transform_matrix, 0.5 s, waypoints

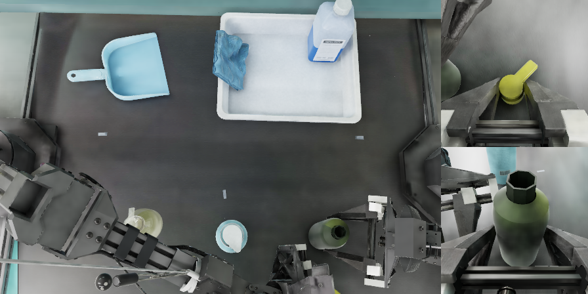R -123 -192 68, 11 90 -41, 99 -12 -1, 52. L -211 -185 15, 9 -78 -62, -100 -10 -2, 25. Camera -160 5 803, 26 1 -97, 2 -100 -1
right matrix: 0.054 0.993 0.105 -0.123 0.409 -0.118 0.905 -0.192 0.911 -0.006 -0.413 0.068; gripper: 0.052
left matrix: 0.048 -0.995 0.085 -0.211 -0.621 -0.097 -0.778 -0.185 0.782 -0.016 -0.623 0.015; gripper: 0.025

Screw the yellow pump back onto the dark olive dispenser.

right matrix: 0.054 0.993 0.106 -0.123 0.408 -0.118 0.905 -0.192 0.911 -0.005 -0.412 0.068; gripper: 0.036
left matrix: 0.238 -0.920 0.311 -0.185 -0.604 -0.391 -0.694 -0.178 0.761 -0.022 -0.649 0.132; gripper: 0.012
